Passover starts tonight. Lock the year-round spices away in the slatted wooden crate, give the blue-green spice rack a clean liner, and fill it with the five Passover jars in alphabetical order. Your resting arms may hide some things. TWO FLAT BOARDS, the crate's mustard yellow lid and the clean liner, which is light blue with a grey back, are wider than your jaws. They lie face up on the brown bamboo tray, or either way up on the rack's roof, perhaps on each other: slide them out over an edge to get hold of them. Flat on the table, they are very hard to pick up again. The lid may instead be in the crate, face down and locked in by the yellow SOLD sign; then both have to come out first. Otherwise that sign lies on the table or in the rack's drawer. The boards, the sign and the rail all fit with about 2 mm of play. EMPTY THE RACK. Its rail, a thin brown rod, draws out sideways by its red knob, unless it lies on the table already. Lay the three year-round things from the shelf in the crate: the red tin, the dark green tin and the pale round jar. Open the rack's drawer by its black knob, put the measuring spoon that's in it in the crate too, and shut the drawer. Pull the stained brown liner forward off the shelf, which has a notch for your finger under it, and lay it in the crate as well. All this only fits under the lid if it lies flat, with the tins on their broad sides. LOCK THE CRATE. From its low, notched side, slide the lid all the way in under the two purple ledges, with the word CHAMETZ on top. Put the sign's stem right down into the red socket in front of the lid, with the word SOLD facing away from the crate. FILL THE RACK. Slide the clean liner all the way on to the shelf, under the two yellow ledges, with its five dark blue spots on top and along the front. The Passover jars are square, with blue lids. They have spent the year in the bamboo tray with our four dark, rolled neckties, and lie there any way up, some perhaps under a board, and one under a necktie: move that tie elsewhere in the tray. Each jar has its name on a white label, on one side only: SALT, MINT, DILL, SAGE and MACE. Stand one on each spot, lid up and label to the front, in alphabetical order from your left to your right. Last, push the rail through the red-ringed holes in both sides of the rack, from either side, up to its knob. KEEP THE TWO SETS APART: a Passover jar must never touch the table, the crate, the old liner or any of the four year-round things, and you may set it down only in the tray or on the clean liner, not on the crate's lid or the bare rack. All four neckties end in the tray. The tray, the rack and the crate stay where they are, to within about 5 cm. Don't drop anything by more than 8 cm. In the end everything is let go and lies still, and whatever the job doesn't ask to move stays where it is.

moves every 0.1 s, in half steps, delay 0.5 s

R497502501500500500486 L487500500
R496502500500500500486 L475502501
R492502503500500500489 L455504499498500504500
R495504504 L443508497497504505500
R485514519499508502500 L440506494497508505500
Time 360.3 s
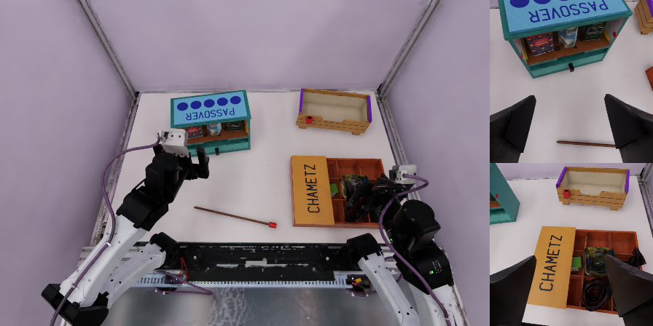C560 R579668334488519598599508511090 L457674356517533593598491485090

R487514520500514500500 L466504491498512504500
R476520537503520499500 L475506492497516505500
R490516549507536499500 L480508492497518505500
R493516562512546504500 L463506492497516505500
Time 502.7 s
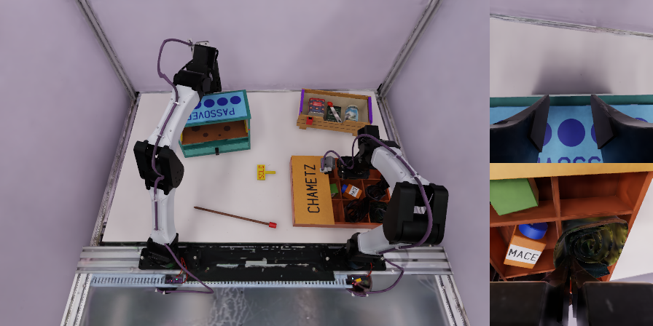C560 R594724362486597518502482598002 L462676430489561578599499515053

R496502498
R496502498
R496502498
hold
hold
R498500499499498502514
R499500497499500502509
R499500497499500502508
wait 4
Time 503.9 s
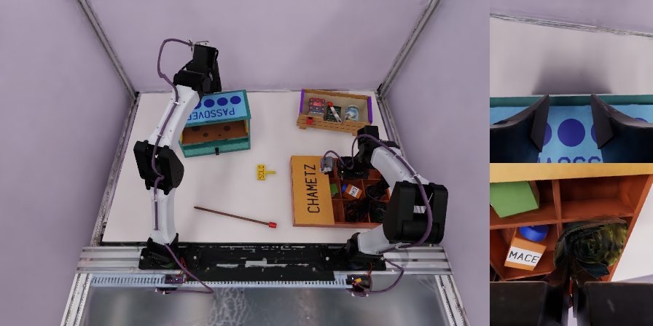C560 R594724362485597518502482598012 L462676430489561578599499515053

R503470499
R503440499
R486416506505500498500
R469398513514500498500
R441422514523500499500
R420448515528502499500
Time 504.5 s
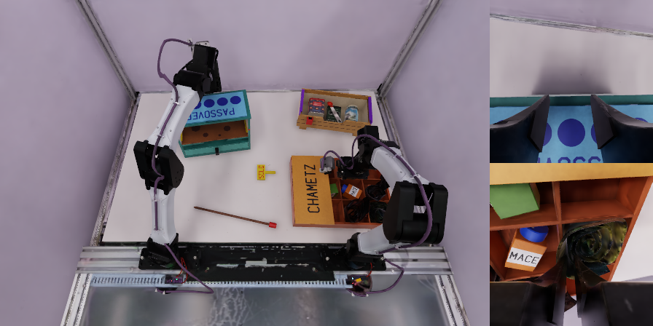C560 R593724362485597517502483598011 L462676430489561578599499515053

R413470520532504499500
R443486518524510497500
R449488530530514498531
R443480540537514499531
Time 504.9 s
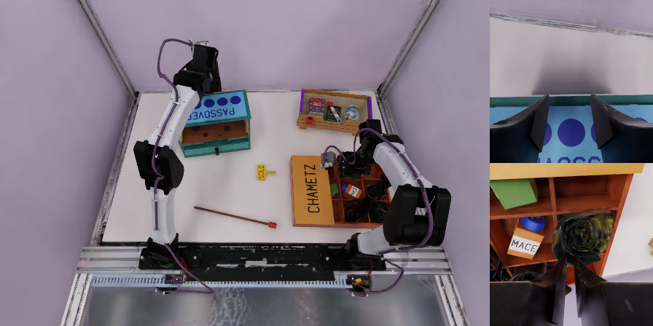C560 R590715363484597520500480598011 L462676430489561578599499515053

R427480545543514500522
R440474541538512500500
R442472547542514501500
R440470550544516502500
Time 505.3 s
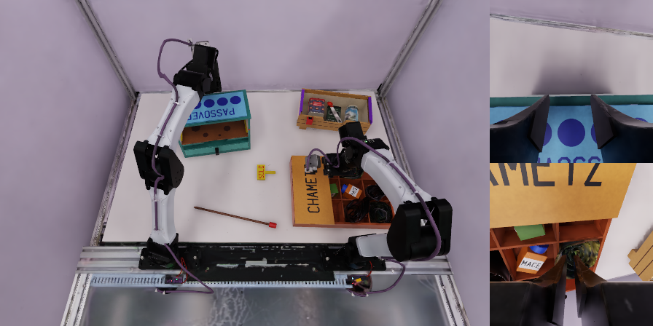C560 R577714363483595526496473596019 L462676430489561578599499515053

R424472551548514502500
R436470546540512505500
R438470549542514506500
R436474550542516506500
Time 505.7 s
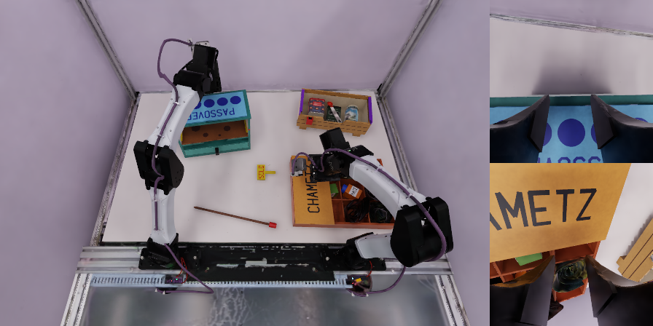C560 R566715364483592535495464593042 L462676430489561578599499515053

R420480551545516505500
R433480542537512506500
R436474546539516507500
R434468549543516509500
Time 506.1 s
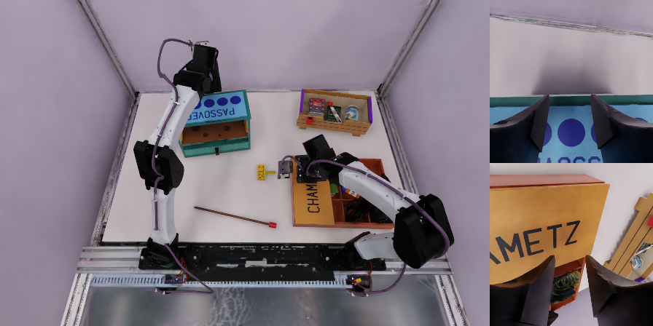C560 R556715367483587547494451587042 L462676430489561578599499515053

R415468551547516509500
R429468542540512510500
R428458548543514513500
R422446554548516516500
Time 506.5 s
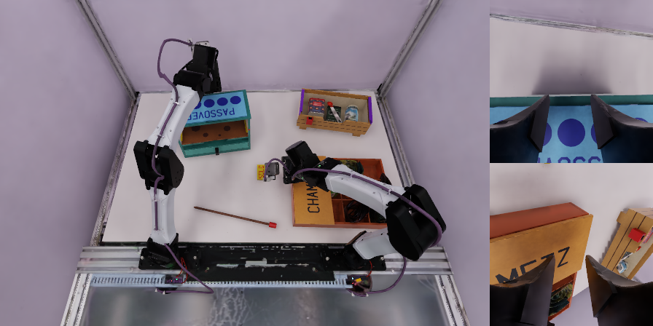C560 R545716370483581556493442581042 L462676430489561578599499515053

R405446557553516516500
R417446547545512517500
R417442547546512519500
R417434552548514520500
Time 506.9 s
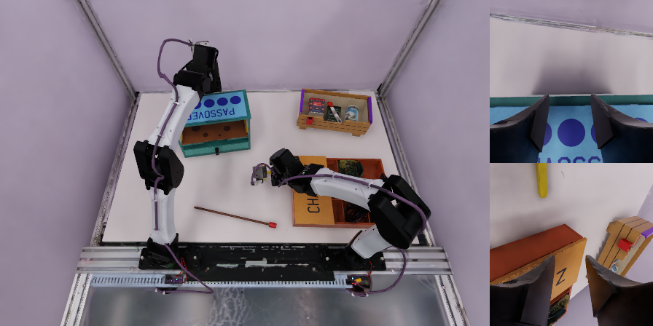C560 R535719371485576564490435575042 L462676430489561578599499515053

R402436555552514520500
R417440543544512519500
R417440538545512517500
R418434541547512518500
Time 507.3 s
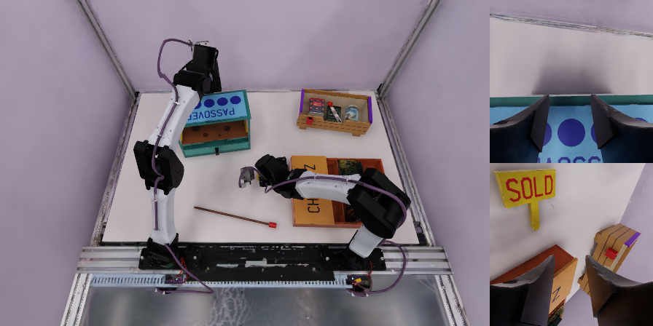C560 R525720374485567572489426566042 L462676430489561578599499515053

R404434547552512518500
R426440538543512518500
R424440530543510518500
R421434531544512519500
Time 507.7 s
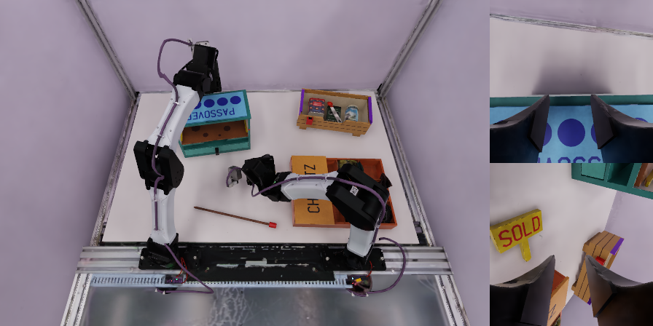C560 R513721377484558580490418557042 L462676430489561578599499515053

R403432535551512519500
R427438528542512519500
R428440521541510517500
R427436523543510518500
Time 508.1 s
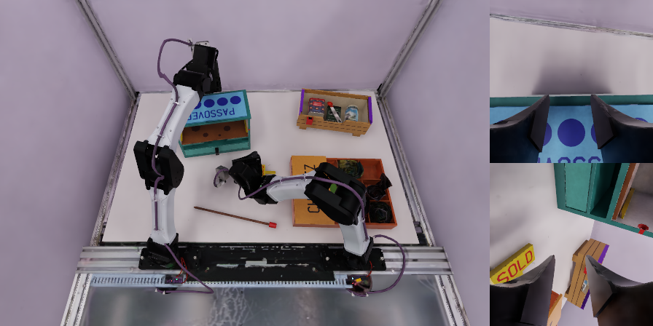C560 R502721381483547587490412545042 L462676430489561578599499515053

R414432527545510521500
R433440521539512520500
R445444510534510517500
R455440508531512518500
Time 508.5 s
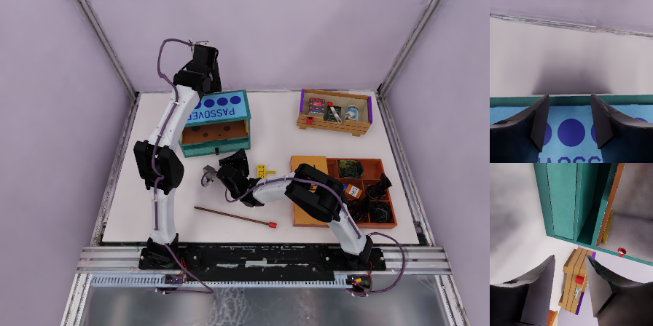C560 R491721385482534592489406533042 L462676430489561578599499515053

R457438509530512520500
R462446508526510520500
R471452503522510518500
R478454500520510517500
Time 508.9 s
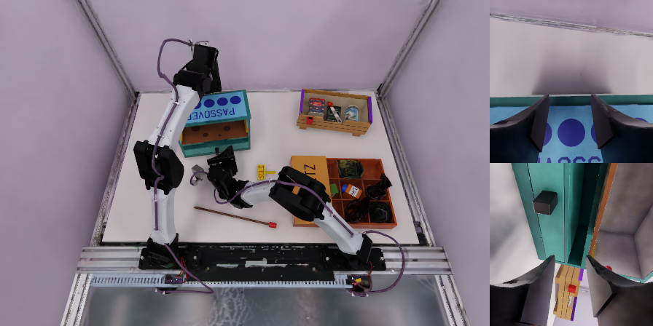C560 R479720389481521596490403520042 L462676430489561578599499515053

R479454501519510519500
R480456499518510518500
R480456499517508520500
R481458497517508520500
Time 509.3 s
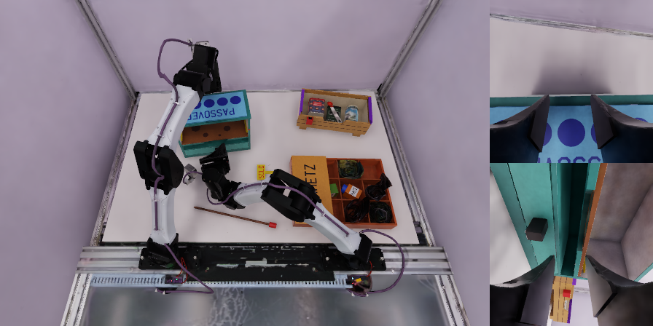C560 R473718391481513597491401511042 L462676430489561578599499515053

R487458495515508519500
R492460494512508520500
R499460493510508519500
R501460494510508521500
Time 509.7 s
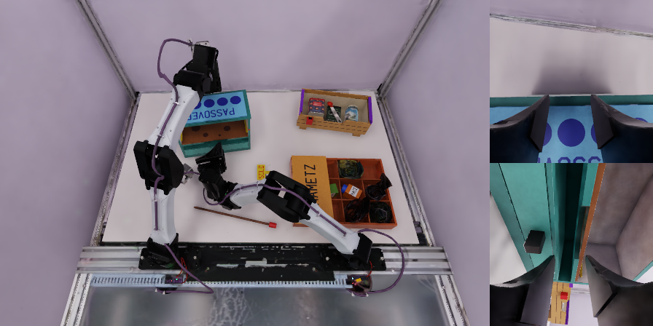C560 R470717392481508598491401507042 L462676430489561578599499515053

R499460493510508521500
R499462493508508520500
R499466493509508518500
R500476496506504514500
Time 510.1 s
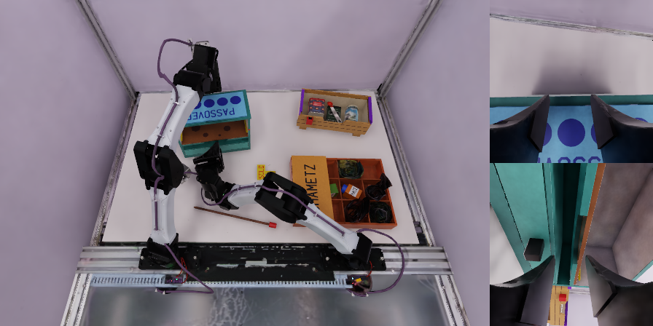C560 R468717392481506598490401504042 L462676430489561578599499515053

R504488497503502508500
hold
R504504502
R502504501
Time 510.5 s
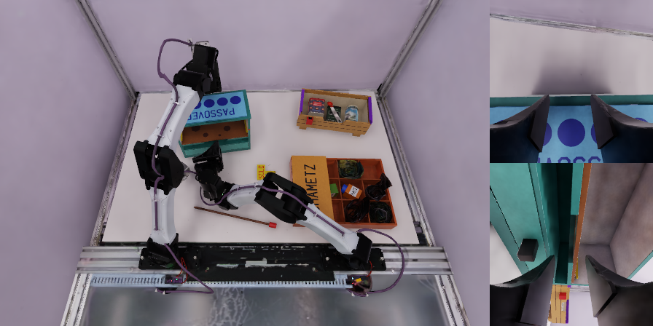C560 R468714392483503599495400502042 L462676430489561578599499515053

R500504500
R500504500
R500504500
R500504500
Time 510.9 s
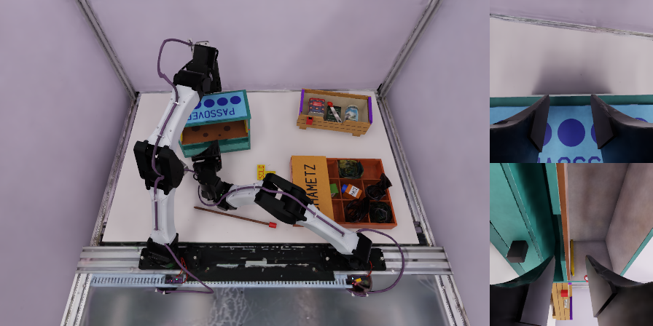C560 R468712391484500599500400500042 L462676430489561578599499515053

R498504499
hold
hold
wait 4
R500496500
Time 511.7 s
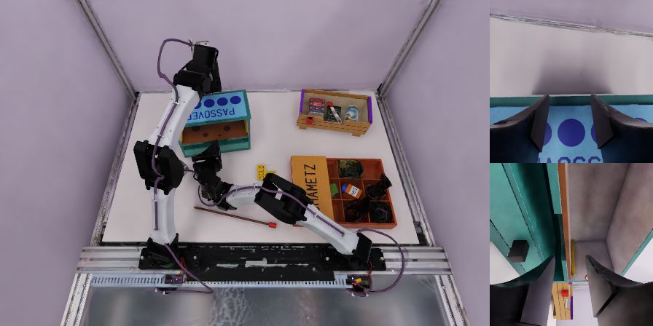C560 R468712391484500599500400500042 L462676430489561578599499515053

R500496500
R500496513502502501500
R500498527
R497496537
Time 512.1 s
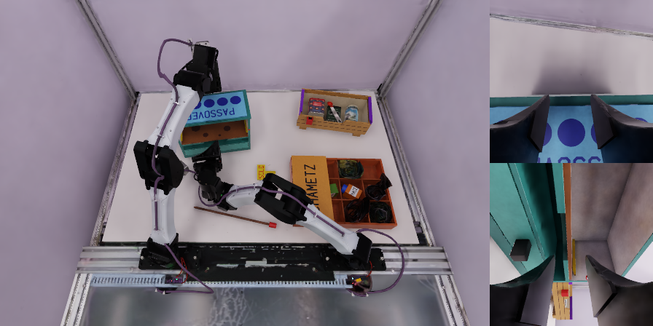C560 R468713391484501599499400501042 L462676430489561578599499515053

R495496545
R498504546
R501516541
R499520536
R498516530
R496512529
R499510529
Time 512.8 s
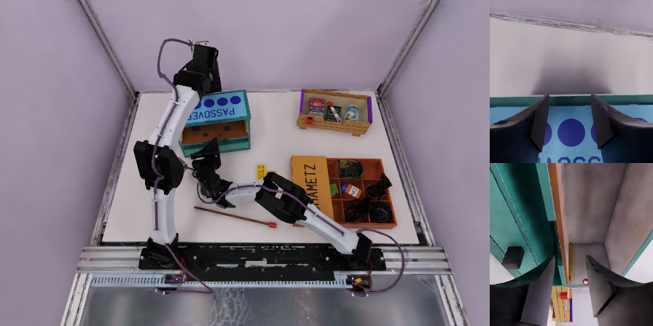C560 R467710395484500599501400500042 L462676430489561578599499515053

R500510527
R501512525
R501512521
R502512519
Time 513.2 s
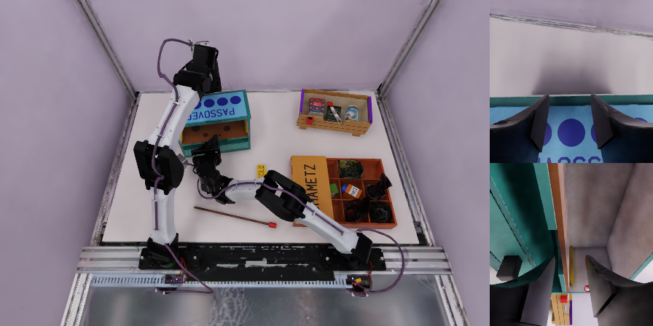C560 R467711398484501599500400501042 L462676430489561578599499515053

R503512515
R503512515
R504512513502502501460
R503508508500502500460
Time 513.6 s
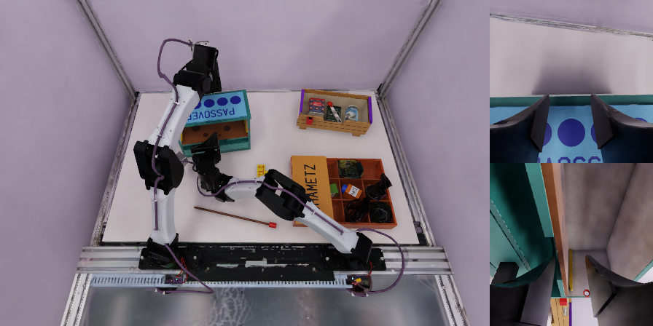C560 R466711399484501599500400501042 L462676430489561578599499515053

R501500503502502501471
R498496499502500501495
R498496499502500501495
R500496500502500501495
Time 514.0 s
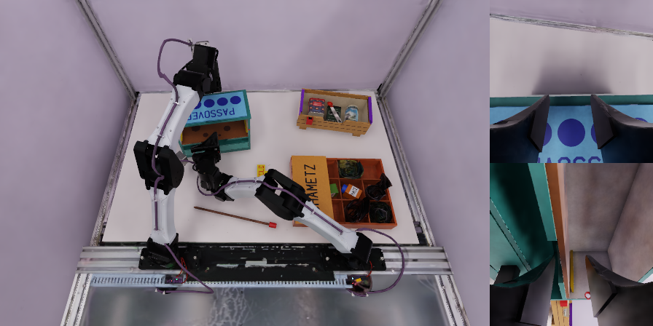C560 R467712401485501599499400501029 L462676430489561578599499515053

R500494500
R500494500
R500496500
R500496500
R500496500
R500496500
R498496499
R498496499
R500496500
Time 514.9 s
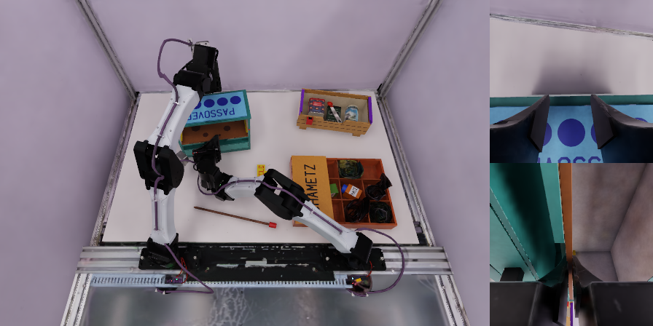C560 R467713401485501599499400500006 L462676430489561578599499515053

R500496487
R500496473
R502496452
R506498431
R514498408
R515500388
R514498399496504500495
R515498397496504500495
R518498396496504500495
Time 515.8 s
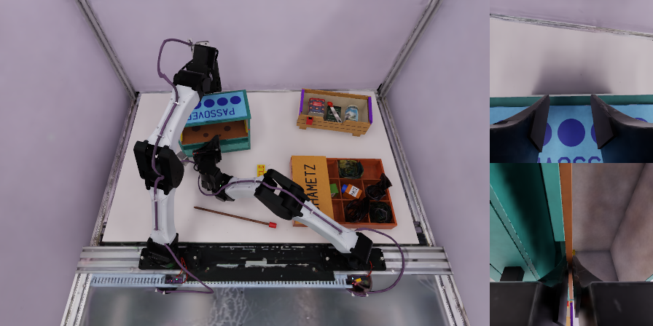C560 R467713400484499599500400499006 L462676430489561578599499515053

R519498411
R520496405
R524494402
R524494414
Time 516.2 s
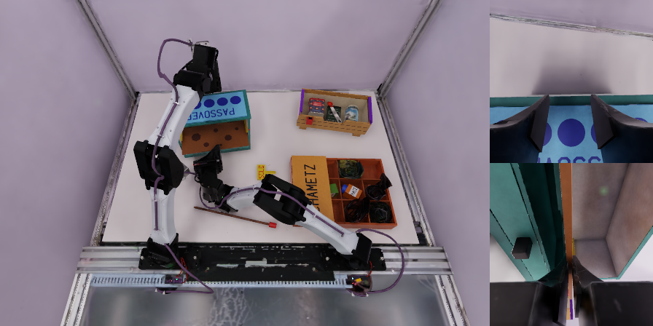C560 R468713387484498599499400498006 L462676430489561578599499515053

R548488424496504500495
R572480440496506500495
R596464450496510503495
R577442468500510513495
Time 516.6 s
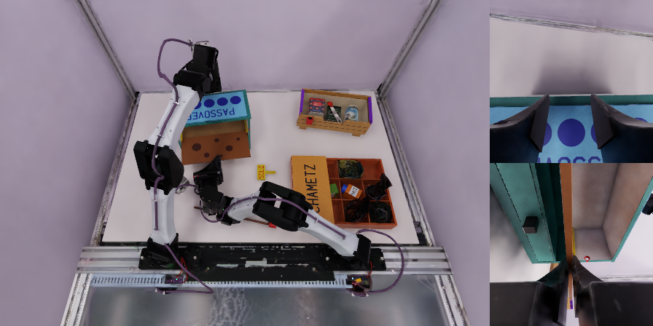C560 R470713376484498599500400498006 L462676430489561578599499515053

R576430470502510522495
R580436467502510522495
R598450463502510514495
R581458470500510513495
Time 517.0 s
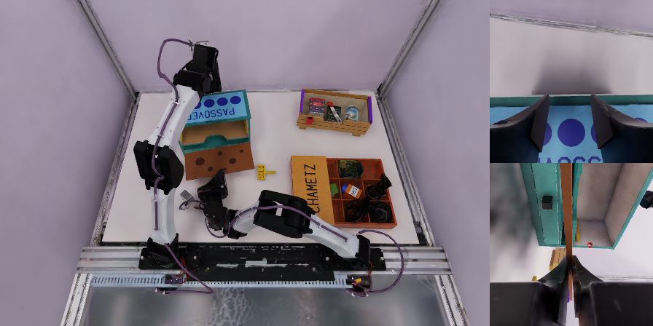C560 R477718365483503598489401501006 L462676430489561578599499515053

R582456477502510514495
R585456483502508514495
R603460484501510512495
R584462485501508512495
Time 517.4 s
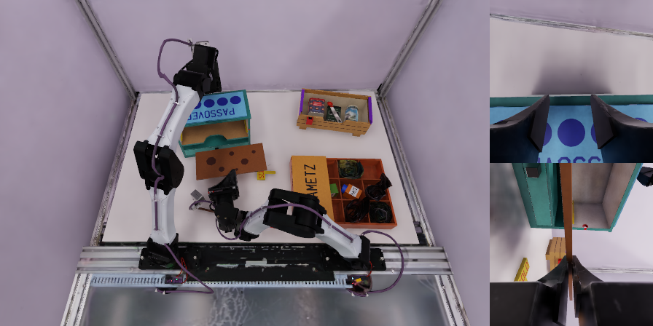C560 R488713363486502599493400501006 L462676430489561578599499515053

R588462496502510514495
R595466504500510513495
R611472508499512511495
R587474507499510511495
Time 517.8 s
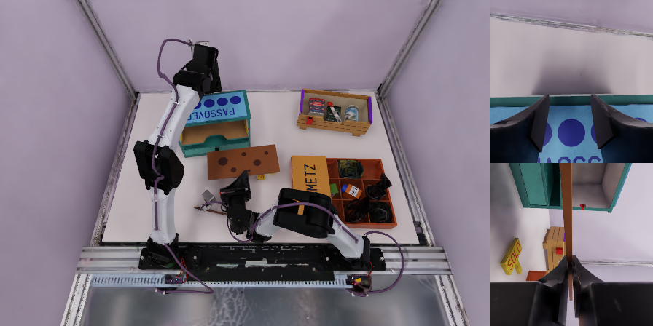C560 R498710360488502599493400501006 L462676430489561578599499515053

R581474508501508512495
R582478511502506510495
R599482513501506507495
R581480513501504507495
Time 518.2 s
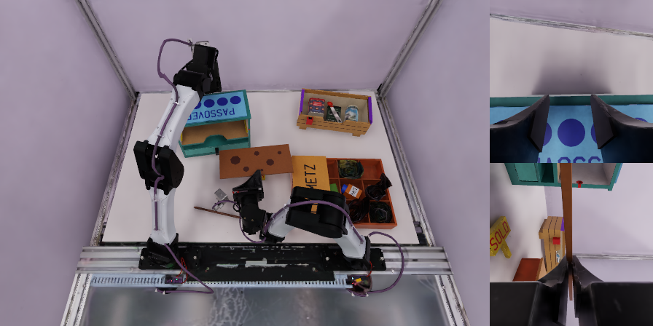C560 R511707361492503600494400502006 L462676430489561578599499515053

R578476515502504510495
R574478518502502510495
R589482524501502507495
R575486516501502507495
